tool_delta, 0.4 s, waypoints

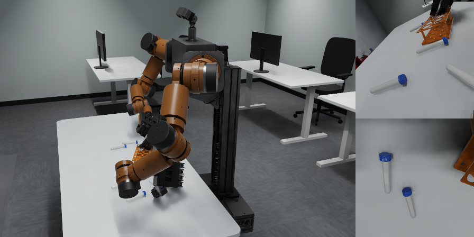R -186 828 1803, -35 94 -2, 37 16 91, 51, tips -94 -72 150, -113 -134 146, -79 -143 150, -37 -90 43, -19 -109 35. L -77 868 1420, -51 64 58, 66 -14 74, 37, tips -95 77 146, -94 113 149, -70 130 147, -37 91 42, -19 109 35. Base. Head 0 60. Camera 886, 0 34 94, 100 0 0

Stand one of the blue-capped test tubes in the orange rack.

R517494507502500497499t500500500i500500500m500500500r500500500l500500500 L499500501500500500490t501501499i503496498m507489496r500500500l500500499 B500500500
